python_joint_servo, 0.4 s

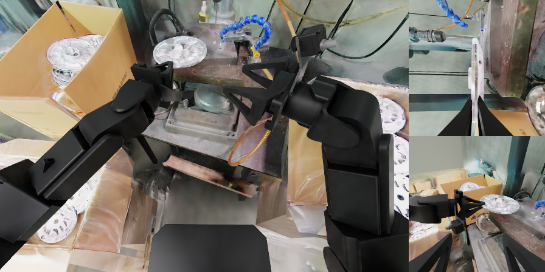R joints -9 11 11 -128 -42 23 56, 465 -35 441, 58 81 -13, 81 -58 -1, 63. L joints 20 -32 -38 114 -46 -18 -27, 590 114 372, 94 -35 -6, -7 -3 -100, 6. Torso joints 33. Base. Camera 218 25 668, 51 0 -86, 1 -100 0
right.servo_j([-0.158, 0.198, 0.184, -2.226, -0.735, 0.408, 0.972])
right.gripper.move(0.063)
left.servo_j([0.358, -0.565, -0.657, 1.985, -0.802, -0.323, -0.470])
left.gripper.move(0.006)
torso.move(0.033)
base.move(0.000, 0.000, 0.000)

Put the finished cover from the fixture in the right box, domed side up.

right.gripper.move(0.064)
left.servo_j([0.267, -0.577, -0.566, 2.074, -0.582, -0.295, -0.487])
left.gripper.move(0.000)
